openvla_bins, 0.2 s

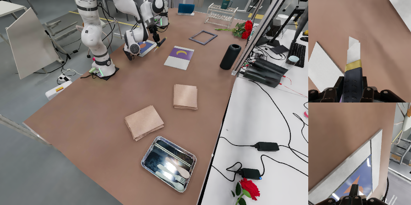R -189 -527 1280, -13 -37 92, -52 -76 -38, 0. L 45 -564 1259, 38 82 42, -25 -34 91, 33. Camera 767, -1 -59 -80

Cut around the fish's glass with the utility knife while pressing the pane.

128 128 128 128 128 128 0 87 125 124 129 183 123 0
